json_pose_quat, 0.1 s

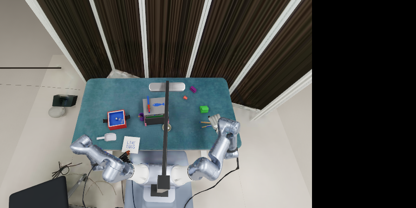R 362 -401 168, 8 3 -100, 93 35 8, 100, tips -29 70 129, -37 157 133, -34 78 77, -48 82 65, -65 81 58. L 180 241 3, 82 -57 -7, -5 4 -100, 34, tips -5 97 118, 12 122 147, 13 81 72, 32 79 72, 49 80 66. Camera -114 24 1347, 48 1 -88, 2 -100 0
{"right": {"position": [0.362, -0.401, 0.168], "rotation": [0.022, 0.569, 0.822, 0.036], "gripper": 0.100, "thumb": [-0.029, 0.070, 0.129], "index": [-0.037, 0.157, 0.133], "middle": [-0.034, 0.078, 0.077], "ring": [-0.048, 0.082, 0.065], "little": [-0.065, 0.081, 0.058]}, "left": {"position": [0.180, 0.241, 0.003], "rotation": [0.320, -0.338, 0.647, -0.604], "gripper": 0.034, "thumb": [-0.005, 0.097, 0.118], "index": [0.012, 0.122, 0.147], "middle": [0.013, 0.081, 0.072], "ring": [0.032, 0.079, 0.072], "little": [0.049, 0.080, 0.066]}}

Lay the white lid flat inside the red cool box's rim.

{"right": {"rotation": [0.022, 0.568, 0.822, 0.036], "gripper": 0.104, "thumb": [-0.029, 0.071, 0.129], "index": [-0.037, 0.156, 0.134], "ring": [-0.048, 0.082, 0.064]}, "left": {"position": [0.186, 0.234, 0.003], "rotation": [0.315, -0.338, 0.647, -0.606], "gripper": 0.000, "thumb": [-0.006, 0.102, 0.110], "index": [0.012, 0.111, 0.143]}}
